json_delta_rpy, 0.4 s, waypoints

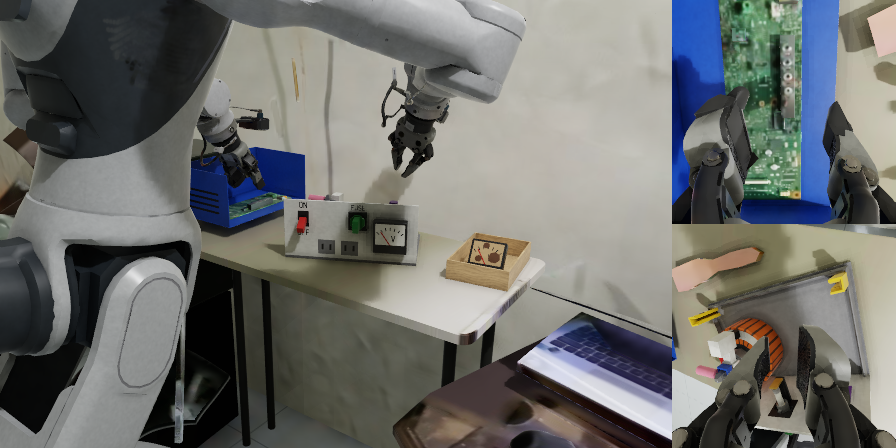R 510 -142 161, 24 40 -88, 16 -91 -37, 20. L 413 208 97, 53 2 -85, 3 -100 0, 50. Camera -517 -756 445, 75 58 -32, 61 -79 0

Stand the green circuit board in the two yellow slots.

{"right": {"position": {"x": 0.4, "y": 51.6, "z": 21.2}, "rotation": {"roll": 2.0, "pitch": 4.1, "yaw": -1.5}, "grip": 0.18}, "left": {"position": {"x": -0.2, "y": 0.8, "z": -0.9}, "rotation": {"roll": 0.1, "pitch": 0.1, "yaw": 0.0}}}
